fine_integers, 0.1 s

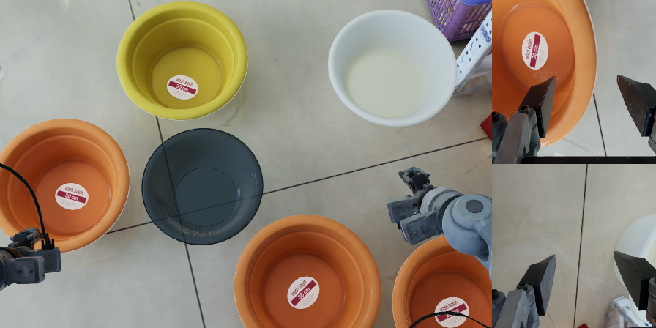R 448 -335 157, 49 11 -86, 81 31 50, 54. L 346 400 158, 33 -13 -94, -94 0 -33, 55. Camera 92 10 1440, 31 -1 -95, -4 -100 0
44848,-33529,15703,15770,22368,5491,5433,34583,39957,15801,-20686,21093,-4853,5478

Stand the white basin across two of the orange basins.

48078,-34649,15812,16123,21553,5436,5514,34612,39976,15824,-20697,21083,-4854,5478
